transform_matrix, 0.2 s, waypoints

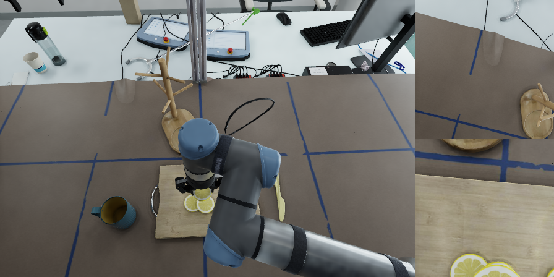R 443 -3 95, -1 0 -100, 9 -100 0, 57. L 761 339 475, -1 0 -100, 25 -97 0, 88. Camera 230 -11 759, 51 -2 -86, -5 -100 0
right matrix: 0.996 0.090 -0.008 0.443 0.090 -0.996 -0.003 -0.003 -0.008 0.002 -1.000 0.095; gripper: 0.057
left matrix: 0.968 0.249 -0.007 0.761 0.249 -0.969 -0.002 0.339 -0.008 0.000 -1.000 0.475; gripper: 0.088

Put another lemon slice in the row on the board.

right matrix: 0.995 0.101 0.001 0.440 0.101 -0.995 -0.001 0.015 0.000 0.001 -1.000 0.085; gripper: 0.048
left matrix: 0.969 0.248 -0.006 0.761 0.248 -0.969 0.000 0.339 -0.006 -0.001 -1.000 0.475
